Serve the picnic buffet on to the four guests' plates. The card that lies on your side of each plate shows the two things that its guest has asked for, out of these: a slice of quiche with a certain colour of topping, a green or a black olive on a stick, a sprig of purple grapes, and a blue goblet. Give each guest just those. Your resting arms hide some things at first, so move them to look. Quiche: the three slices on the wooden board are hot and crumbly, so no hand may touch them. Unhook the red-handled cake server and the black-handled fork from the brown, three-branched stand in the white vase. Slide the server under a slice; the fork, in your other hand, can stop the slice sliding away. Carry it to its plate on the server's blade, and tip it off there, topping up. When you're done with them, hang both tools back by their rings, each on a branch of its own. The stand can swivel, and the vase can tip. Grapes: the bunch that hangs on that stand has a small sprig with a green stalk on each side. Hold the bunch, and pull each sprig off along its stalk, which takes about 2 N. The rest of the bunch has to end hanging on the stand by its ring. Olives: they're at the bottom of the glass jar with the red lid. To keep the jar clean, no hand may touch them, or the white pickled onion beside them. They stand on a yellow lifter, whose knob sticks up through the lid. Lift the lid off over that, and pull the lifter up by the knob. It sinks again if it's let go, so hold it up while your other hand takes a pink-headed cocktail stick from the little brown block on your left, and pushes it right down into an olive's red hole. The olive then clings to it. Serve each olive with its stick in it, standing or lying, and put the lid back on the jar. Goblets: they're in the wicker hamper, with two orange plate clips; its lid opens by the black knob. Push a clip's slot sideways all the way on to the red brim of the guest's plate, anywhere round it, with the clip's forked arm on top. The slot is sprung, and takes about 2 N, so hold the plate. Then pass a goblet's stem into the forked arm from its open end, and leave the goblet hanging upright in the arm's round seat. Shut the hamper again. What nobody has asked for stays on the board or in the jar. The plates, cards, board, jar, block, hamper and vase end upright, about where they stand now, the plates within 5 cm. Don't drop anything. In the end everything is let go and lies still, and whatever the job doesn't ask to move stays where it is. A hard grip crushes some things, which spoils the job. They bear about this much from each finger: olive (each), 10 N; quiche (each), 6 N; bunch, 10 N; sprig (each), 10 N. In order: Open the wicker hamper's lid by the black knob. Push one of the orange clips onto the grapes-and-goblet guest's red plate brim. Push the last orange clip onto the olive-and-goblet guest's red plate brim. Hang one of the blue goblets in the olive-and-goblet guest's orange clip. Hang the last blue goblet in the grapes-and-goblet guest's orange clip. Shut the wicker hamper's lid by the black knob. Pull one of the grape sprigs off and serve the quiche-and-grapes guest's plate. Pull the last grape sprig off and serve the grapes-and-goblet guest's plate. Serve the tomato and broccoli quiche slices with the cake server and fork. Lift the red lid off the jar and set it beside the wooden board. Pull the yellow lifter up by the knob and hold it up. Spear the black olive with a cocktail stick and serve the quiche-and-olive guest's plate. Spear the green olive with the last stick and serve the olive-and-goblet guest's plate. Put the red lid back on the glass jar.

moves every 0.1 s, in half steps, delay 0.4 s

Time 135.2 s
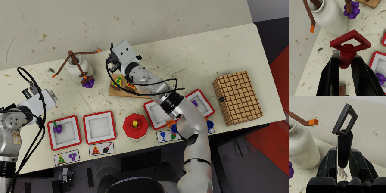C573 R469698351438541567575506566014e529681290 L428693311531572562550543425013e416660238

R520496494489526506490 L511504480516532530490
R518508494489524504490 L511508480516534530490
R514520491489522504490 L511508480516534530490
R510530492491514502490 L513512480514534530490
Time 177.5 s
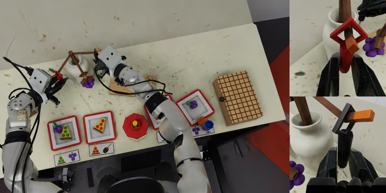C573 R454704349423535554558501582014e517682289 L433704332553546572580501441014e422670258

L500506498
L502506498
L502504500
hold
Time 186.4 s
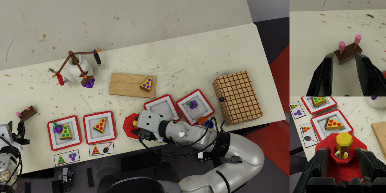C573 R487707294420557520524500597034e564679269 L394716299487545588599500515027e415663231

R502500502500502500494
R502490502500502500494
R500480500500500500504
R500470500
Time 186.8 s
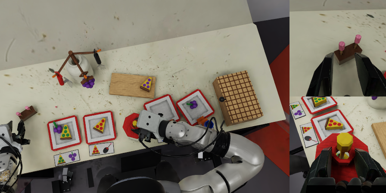C573 R487707294420557519524500597028e564679269 L394716299487545588599500515027e415663231

R498464500
R498464500
R498466500
R498466500
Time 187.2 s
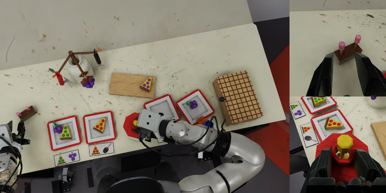C573 R487706294421558519524501597028e564678269 L394716299487545588599500515027e415663231

R498466500
R498466500
R498466500
R500466500
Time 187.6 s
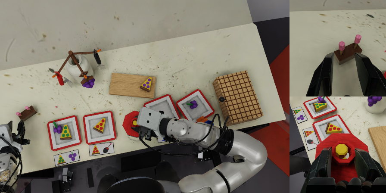C573 R487701294421558519524500597028e564675271 L394716299487545588599500515027e415663231

R500466500
R500478502
R500488502
R499496504
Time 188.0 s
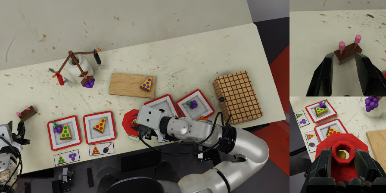C573 R487695294421558519523500597028e564672272 L394716299486545588599500515027e415663231

R499494504
R499496504
R499496504
R499496504
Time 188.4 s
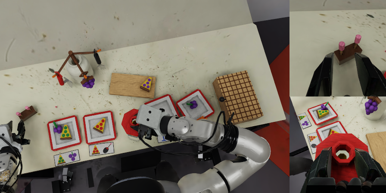C573 R487692294421558519523500597028e564670272 L394716299486545588599500515027e415663231

R499496504
hold
hold
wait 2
R515492524
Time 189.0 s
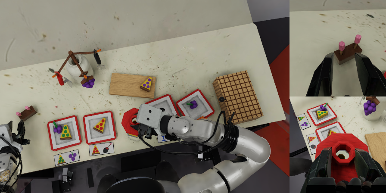C573 R487692294421558519524500597028e564669272 L394716299486545588599500515027e415663231

R530484548
R534486552
R535496557502506500500
R540506562502508498500
R540508562502508498500
R540522560502510498500
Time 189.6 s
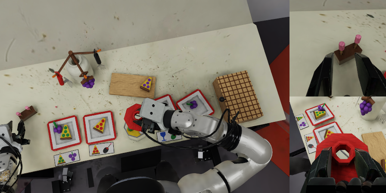C573 R490690298420558518523501597028e565669271 L394716299486545588599500515027e415663231

R540538558500514498500
R538546560502516498500
R536546559502516498500
R538548560502516498500
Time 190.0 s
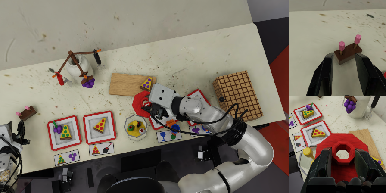C573 R496691308421557522527501596028e565669271 L394716299486545588599500515027e415663231

R539546558502514498500
R540548558502514498500
R540548558502516498500
R540548558502516498500
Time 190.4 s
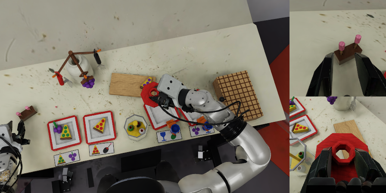C573 R502699318423557529536501593028e565672271 L394716299486545588599500515027e415663231

R541548556500516498500
R540546558502514498500
R539542558502514498500
R532544548502512498500
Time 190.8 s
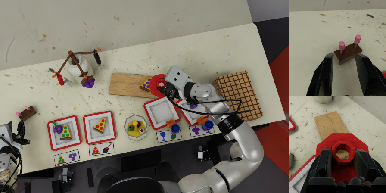C573 R508707329426557537545501589028e563677272 L394716299486545588599500515027e415663231

R527542537503510497500
R521536527503506497500
R516526522
R507522514
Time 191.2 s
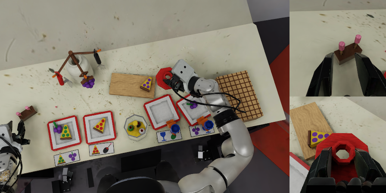C573 R514716338430557543554502584028e558682275 L394716299486545588599500515027e415663231

R503520505
R500516502
R498512502
R496514499
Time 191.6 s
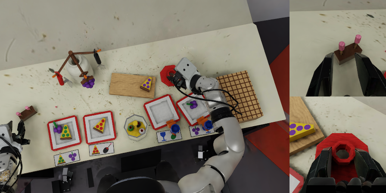C573 R518723343433558547558501582028e554685277 L394716299486545588599500515027e415663231

R496510501
R494510501
R496506499
R494498501
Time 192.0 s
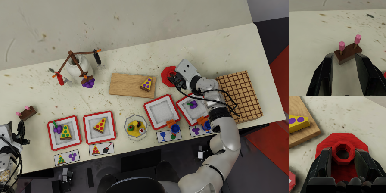C573 R518727344433558547558501581028e552687278 L394716299486545588599500515027e415663231

R494496499
R494496499
R494496499
R494496499
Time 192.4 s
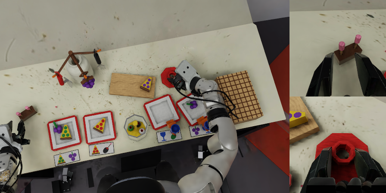C573 R518729344433558547558501581028e551688278 L394716299486545588599500515027e415663231

R496496499
R498496502
R498496502
hold
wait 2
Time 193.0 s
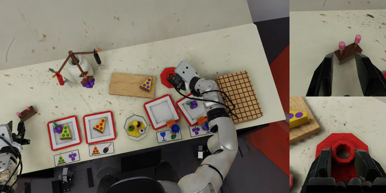C573 R518729344433558546557500582028e551688278 L394716299486545588599500515027e415663231

R502498500500502500518
R502498500500502500518
R500500500500502502513
hold
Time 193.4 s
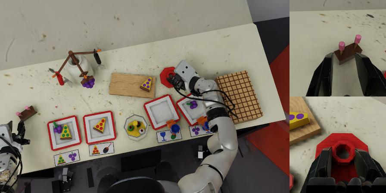C573 R517728344433558546557500582028e551688279 L394716299486545588599500515027e415663231

hold
hold
hold
R510470492500500500494
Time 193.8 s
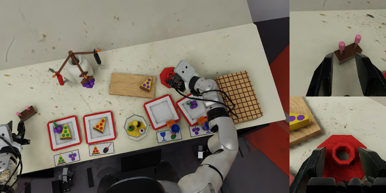C573 R517728344433557547557500582045e551688278 L394716299486545588599500515027e415663231

R520440484500500500494
R507422459501486504488
R482422441502474511489
R464436429503464515493
R456444429503462515500
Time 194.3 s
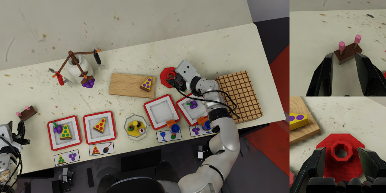C573 R519726343433558547558500582042e553687277 L394716299486545588599500515027e415663231

R465460447503470513500
R466460448506472511500
R468462442506470511500
R472464449506472510500
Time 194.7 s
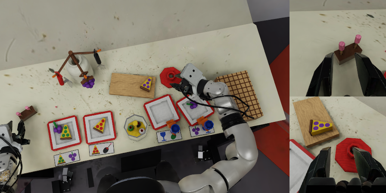C573 R518715333425554537546502589030e562681272 L394716299486545588599500515027e415663231

R468462448506470511500
R468462442503468513500
R475468447502474511500
R473466447504472511500
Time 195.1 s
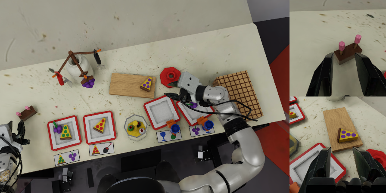C573 R513709323416548524529504596030e565679268 L394716299486545588599500515027e415663231

R470464440504468511500
R475468447504472511500
R477470448504474509500
R478470450504476509500
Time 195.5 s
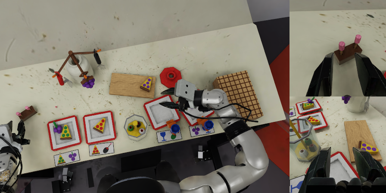C573 R508704314410542510512504599030e566678267 L394716299486545588599500515027e415663231

R478472452502476509500e501504494
R483478464501482506500e501508496
R481490473501488504500
R482500480502490502500
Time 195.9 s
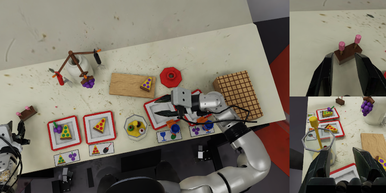C573 R503699305407536495496503600030e567677266 L394716299486545588599500515027e415663231

R481504484502492502500
R485506486
R486506489500496500500
R486506489
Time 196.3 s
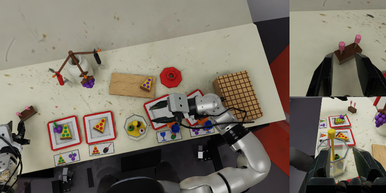C573 R500695298406532486485501599030e567678265 L394716299486545588599500515027e415663231

R486506489500494500500
R486506489
R490504492
R495504495
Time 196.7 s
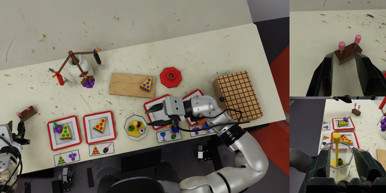C573 R497696296406531483482500598030e566679266 L394716299486545588599500515027e415663231

R498502498
hold
hold
hold
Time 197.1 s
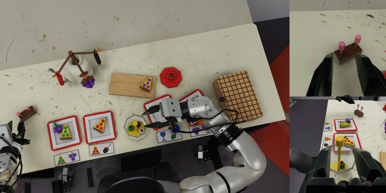C573 R495696295407531481480500598030e566680266 L394716299486545588599500515027e415663231

R495504497 L499502506
R491504496 L498506510
R487506495 L497508514
R486506497 L497508516
R486506497 L496506518
R489506495 L496506518
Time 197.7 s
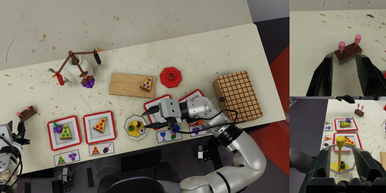C573 R495697294407531481480500598030e565680266 L394716299486545588599500515027e415664231

R489506495 L496506518
R487506495 L496506518
R486506497 L496506518
R487506495 L496504518
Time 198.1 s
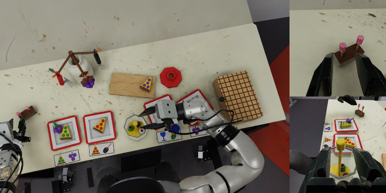C573 R492697294407531481480500598030e565682267 L393718301486545588599500515027e415666233

R487506495 L496504518
R487506495 L496506518502500502500e502524502
R487506495 L496506518e502526502
R491504496 L496496518
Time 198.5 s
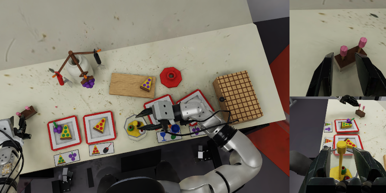C573 R490698293407531481480500598030e564683268 L393720304486545588599500516027e415668234

R495502497 L496486518505502503500
L498494508
L501496506
L501496504
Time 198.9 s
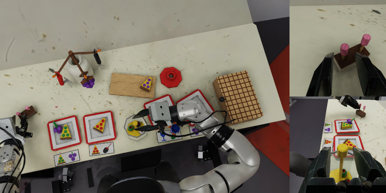C573 R488699293407531481480500598030e563684268 L393722306486546588599500515027e415672235

L503496505
L501496504
L502498502
hold
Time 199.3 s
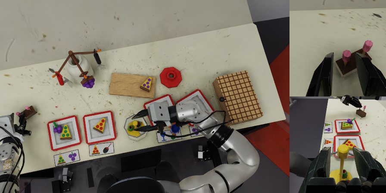C573 R488699293407531481480500598030e563684268 L392721307486545588599501515027e415672236

hold
hold
R500500500500498500494 L500500500500500500494
R500500500500498500494 L500500500500498500494
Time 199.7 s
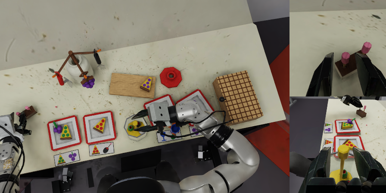C573 R487699292407531481480500598030e563684268 L392721307486545588599501515027e415673236

R500502500500498500488 L500500500500498500488
R502502502498500500488 L502500500500500500488
R502500502500500500488 L502500500500500498488
R500500500500500500491 L500500500500500500491
R500500500500500500492 L500500500500500500493
R500500500500500500495 L500500500500500500494
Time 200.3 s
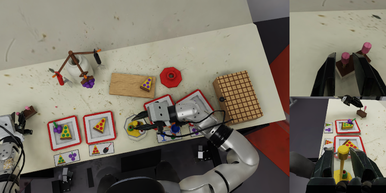C573 R487699292407531480479500598019e563684269 L392721307486544588599501515019e415673236

R500500500500500500495 L500500500500500500495
R500500500500500500504 L500500500500500500495
R500488500 L500490500500500500504
R500476500 L500482500
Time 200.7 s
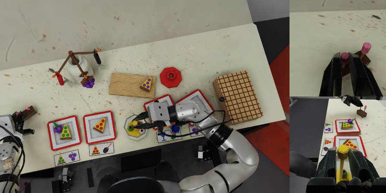C573 R487699293407531480479500598015e563684269 L392721307486544589599501515009e415673236

R500468500 L500476500
R500464500 L498474500
R500464500 L500460500
R500464500 L500448500
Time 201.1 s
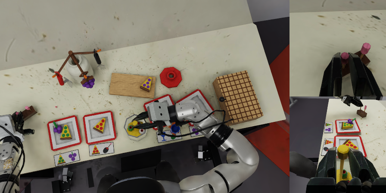C573 R487699293407531480479500598015e563683269 L392720307486544589599501515009e415672235

R500466500 L529452498500516498500
R500464500 L556468496498532498500
R500464500 L577480496498544498500
R500464500 L580484497500548500500
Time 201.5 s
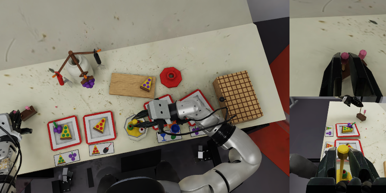C573 R487693293407532479478500598015e563680270 L392715307486544589599502514009e415668234

R500468500 L580482497500548500500
R500472500 L578480499502548502500
R502482500 L577480496502548502500
R502490500 L577484494500548502500
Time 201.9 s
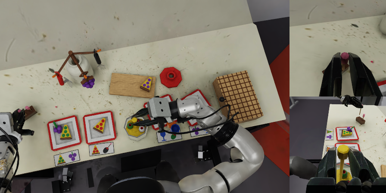C573 R487688293407532479478500598015e564678271 L401709306503545589600500497009e415663232

R500494500 L577482494500548502500
R500496500 L577482494500548502500
L579486493500548500500
L581486493500548500500
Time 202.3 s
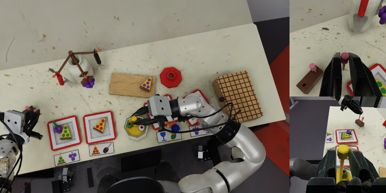C573 R487684293407532480479500598015e564676271 L415706306529544585595500468009e415662231

L579486493500548500500
L579484493500548500500e499522516
L579486493500548500500e500524520
L579480495502548500500
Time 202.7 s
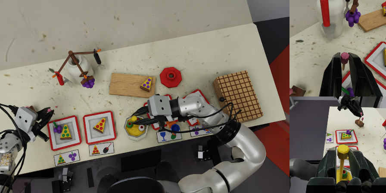C573 R487684293407532480479500598015e564675271 L427703305551544574582501443009e415662233

L577476496503548503500
L575482492500548502500
L574484492500546502500
L574484492500546502500
